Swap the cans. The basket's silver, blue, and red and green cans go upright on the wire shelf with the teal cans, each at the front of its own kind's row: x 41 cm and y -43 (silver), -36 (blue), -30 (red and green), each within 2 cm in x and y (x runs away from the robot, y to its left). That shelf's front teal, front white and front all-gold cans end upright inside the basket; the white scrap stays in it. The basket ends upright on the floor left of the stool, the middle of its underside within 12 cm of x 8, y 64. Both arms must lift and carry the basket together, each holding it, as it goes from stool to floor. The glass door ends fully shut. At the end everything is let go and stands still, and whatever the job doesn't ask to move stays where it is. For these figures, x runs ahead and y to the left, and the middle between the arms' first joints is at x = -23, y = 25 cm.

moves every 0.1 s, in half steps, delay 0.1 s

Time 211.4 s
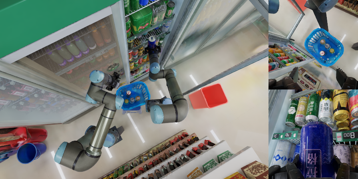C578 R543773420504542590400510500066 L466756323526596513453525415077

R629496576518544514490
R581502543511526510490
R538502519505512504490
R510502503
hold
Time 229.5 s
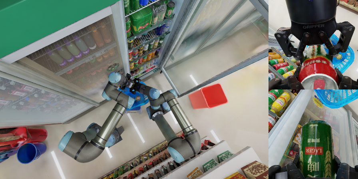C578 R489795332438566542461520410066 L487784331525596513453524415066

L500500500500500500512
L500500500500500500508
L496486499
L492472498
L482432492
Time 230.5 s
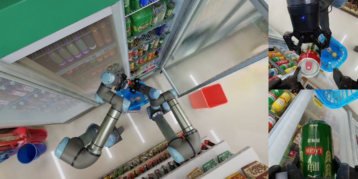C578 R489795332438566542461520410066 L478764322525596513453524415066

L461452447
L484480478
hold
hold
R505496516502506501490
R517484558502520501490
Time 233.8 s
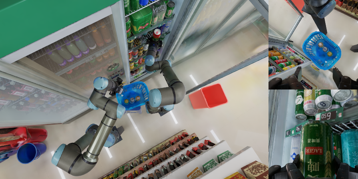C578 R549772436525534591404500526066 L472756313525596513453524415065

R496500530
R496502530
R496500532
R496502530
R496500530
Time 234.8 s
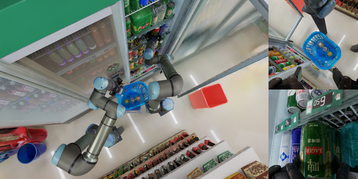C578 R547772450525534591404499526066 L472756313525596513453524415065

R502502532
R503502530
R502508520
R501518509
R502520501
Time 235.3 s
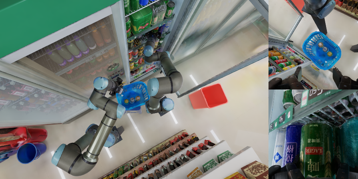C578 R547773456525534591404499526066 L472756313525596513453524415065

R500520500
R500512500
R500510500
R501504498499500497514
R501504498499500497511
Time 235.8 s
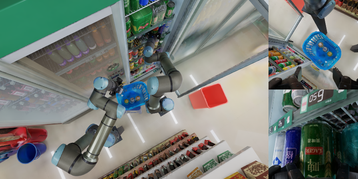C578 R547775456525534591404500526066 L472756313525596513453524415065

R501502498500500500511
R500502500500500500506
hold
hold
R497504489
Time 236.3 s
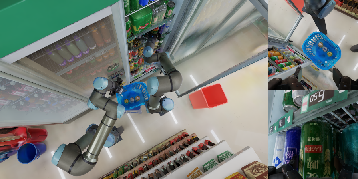C578 R548775456525534591404500527076 L472756313525596513453524415065

R494504479
R491504470
R491500470
R494500468
R497498470
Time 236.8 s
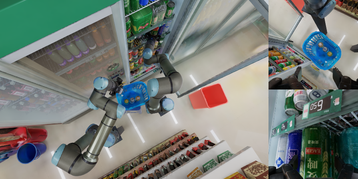C578 R546776452525534591404501526076 L472756313525596513453524415065

R500498468
R500496468
R502494469
R502494469
R504494468
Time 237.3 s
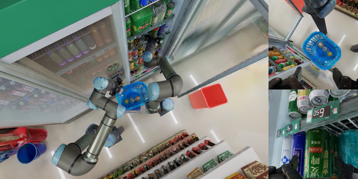C578 R546775445525534591404500526076 L472756313525596513453524415065

R504496468
R506494470
R507496471
R507494471
R508496469
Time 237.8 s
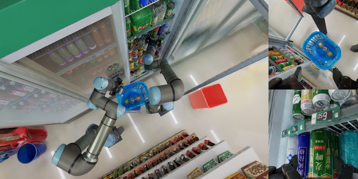C578 R547773438525534591404500526076 L472756313525596513453524415065

R506494470
R508496469
R512480458500500500489
R518466445500500500489
R521452437500500500490
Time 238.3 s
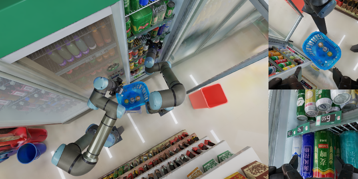C578 R549770430525534591404500526070 L472756313525596513453524415065

R522454438
R521454437
R521456435
R514472458
R508490482
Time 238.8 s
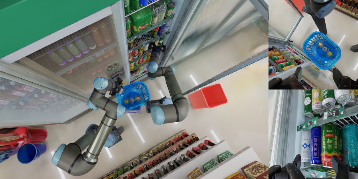C578 R553760416525534591404500526065 L472756313525596513453524415065

hold
hold
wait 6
L501512509500502500500
L508550532497508501500
L517608564494514504500
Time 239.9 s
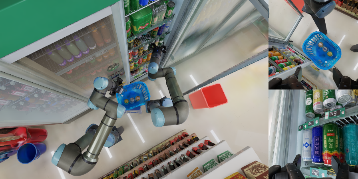C578 R554759415525534591404500526065 L472757314525596513452524415065

L521670589491522510500
L516724598488528511500
L504772590486534510500
L486808567484536510500
L485706533489524507500
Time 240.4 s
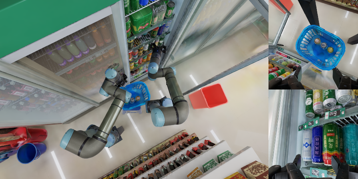C578 R554759415525534591404500526065 L475803333520598500435514425065

L473714510488524504500
L458746486485530501500
L461720483487526502500
L455702458487524502500
L445708431485526499500
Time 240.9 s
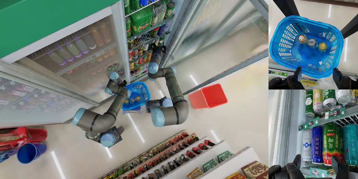C578 R554759415525534591404500526065 L468855334516598487420505440065

L450686435485524499500
L451656425489522496500
L451646412489520496500
L436674380485524495500
L454622403487518496500
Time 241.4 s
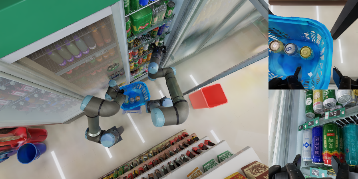C578 R554759415525534591404500526065 L456896316513595473410500456065

L470572438492512498500
L488530473496506499500
L496506494
hold
hold
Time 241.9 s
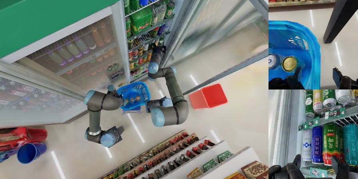C578 R554759415525534591404500526065 L451908305513594468407500463065

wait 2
R496518505494498500500
R491574516482494496500
R481654527465490493500
R475736525447486489500
R468800506430482488500
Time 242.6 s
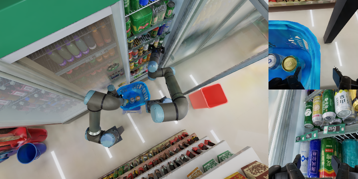C578 R552777418523546586403507522065 L451908305513594468407500462065

R478708495452486493500
R479732468446484493500
R477770427434480495500
R480742432441484495500
R483728398440484497500
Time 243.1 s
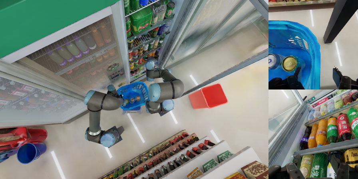C578 R546837412516581557402519502065 L451908305513594468407500462065

R484740356431482498500
R487712367439482499500
R487678353442484502500
R490668324440486503500
R490646343446488503500
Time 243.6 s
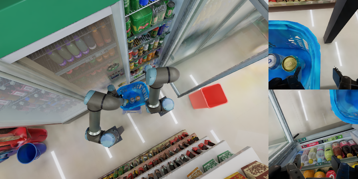C578 R543882383512598517403515481065 L451908305513594468407500462065

R494604353454490504500
R493586355456490505500
R493594327449490507500
R495552393469494505500
R498520453487498502500
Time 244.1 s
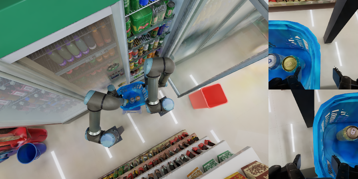C578 R542907347508597479405502470065 L451908305513594468407500462065

R499504489
hold
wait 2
R501510496 L502512494
R502522494 L504522489
R502532492 L506530483
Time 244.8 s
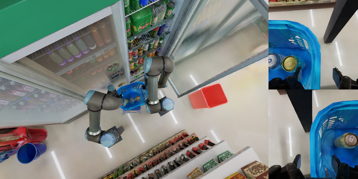C578 R542909343508597476405500469065 L451909305513594468407500462065

R504532493500498500500 L508530484
R504530495 L507532485500498500500
R504530495 L505532485
R504532495 L505532485
R504532493 L505532485
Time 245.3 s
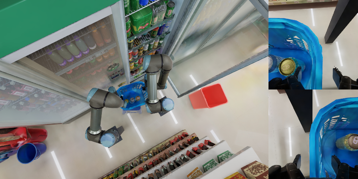C578 R542916341508597476405500468065 L453916302513594469408500462065

R504530493 L504532487
R502528494 L504530487
R503520497 L503522490
R503520497 L503520490
R503518497 L501520492
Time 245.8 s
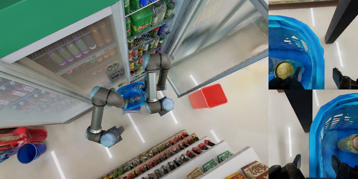C578 R543922340508597476405500468065 L454921300513594469408500462065

R501522496 L503522490
R501512498 L502514494
R503510499 L502510494
R503510499 L502510494
R503510499 L502512494
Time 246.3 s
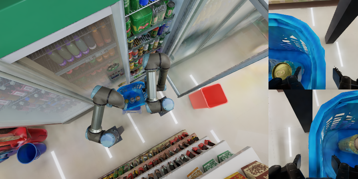C578 R543925339508597476405500468065 L454925299513594469408500462065

R500508500 L502508494
R499502502500498500460 L499504496500498500460
R500502500500498500460 L499502497500498500460
R502500501500498500460 L499502497497500501460
R501500503500500500460 L499502497497500501460
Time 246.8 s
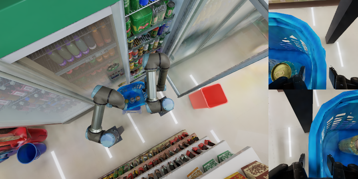C578 R543926339508597476405500468040 L454926298514594469408500461044

R500500500500500500468 L501502498500500500463
R500500500500500500473 L501500498500500500476
R500500500500500500473 L501500498500500500477
R500500500500500500473 L499500497500500500477
L501500498500500500477
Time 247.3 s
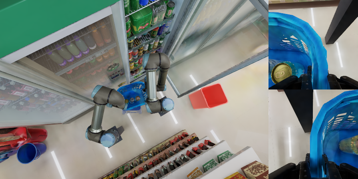C578 R543926339508597476405500468027 L454926298513594468408500461024

hold
R500490500 L501492498
R500480500 L500482500
R500468500 L500468500
R499462502 L500462500
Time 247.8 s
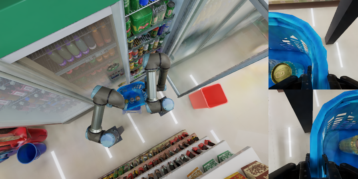C578 R543924339508597476405500468027 L454924298513594468408500461024

R499474502 L500474500
R501488503 L500488500
hold
hold
R492500493 L490500491
R482500486 L482500484
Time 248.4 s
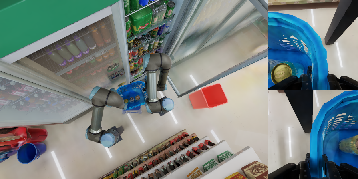C578 R543920339508597476405500468027 L454920298513594468408500461024

R473500481 L474500477
R472500482 L474500477
R473500481 L474500477
R475500481 L474500477
R475500481500498500490 L476500477
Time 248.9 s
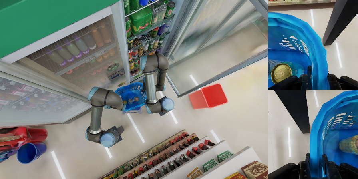C578 R538920335508597476405500468027 L449920294514594468408500461024

R481500487 L482500484
R480500485 L481500481500498500490
R477500486 L478502482
R473500481 L474502477
R474500483 L475502479
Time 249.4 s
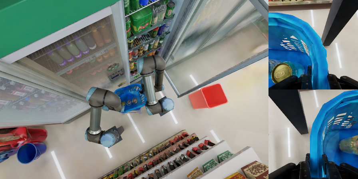C578 R533920331509597476406500467027 L444919289514594469408500460024

R473500481 L474500477
R472500482 L474500477
R472500482500498500490 L476502477
R473500485 L478502478500498500490
R474500483 L476502477
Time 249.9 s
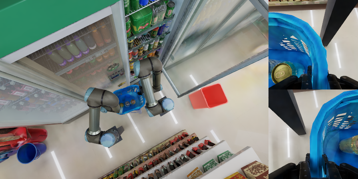C578 R527920326509597475406500466027 L438919285514594469408500460024

R472498482 L473500479
R471498484 L473502479
R471498484 L474502477
R471500484500498500490 L474502477
R470500484 L474500477
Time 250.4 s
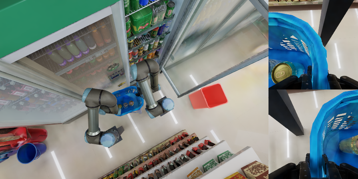C578 R521920322509596475406500466027 L433920280514594469409500459024

R471500484 L474500477500498500490
R471500484 L476502477
R471500484 L475502479
R471498484 L473502479
R469498486502498501490 L473500479
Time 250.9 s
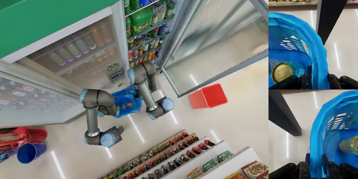C578 R515920318509596475406500465027 L427920275515594469409500458024

R469498486 L473500479
R469500486 L473502479
R471500484 L473502479500498500490
R469500486 L473502479
R471498486499498502490 L473500479
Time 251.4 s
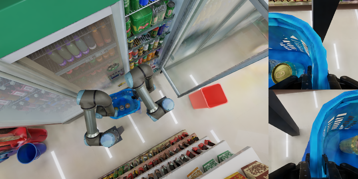C578 R508920315510597476407501464027 L421920271515594470409501458024

R469498486 L473500479
R469498486 L473500479
R469500486 L471502480
R469500486 L471502480
R469500486 L471502478497498501490
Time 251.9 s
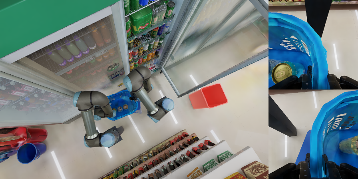C578 R502920311509597476407500464027 L415920267515594470410501457024

R469498486 L471500478
R468498488500498500490 L473500479
R470498488 L473500481
R471500486 L473500481
R469498486 L473500481
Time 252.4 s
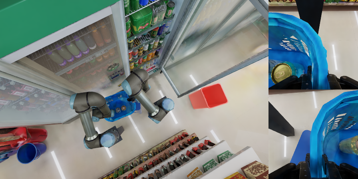C578 R496920308510597476407500463027 L409920263515594469410500456024

R469498486 L471500480
R468498488 L471500480500498500490
R468500488 L471500480
R468500488500498500490 L470500482
R469498486 L472500482
